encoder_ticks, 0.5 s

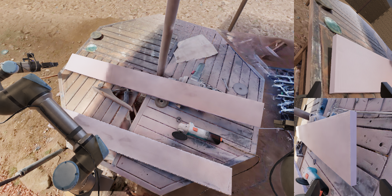R joints -116 -147 -45 -111 141 -60, 696 -558 132, 6 85 -53, 33 -52 -79, 88. L joints -17 -154 -45 -112 30 87, 566 908 74, 75 -56 -35, -20 -70 69, 87. Camera 92 -41 1010, 45 21 -87, 41 -91 0
732,373,1536,789,3656,1364,88,1857,296,1532,779,2390,3042,87

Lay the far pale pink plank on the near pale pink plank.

766,381,1479,875,3673,1412,66,1798,258,1573,867,2360,2934,77
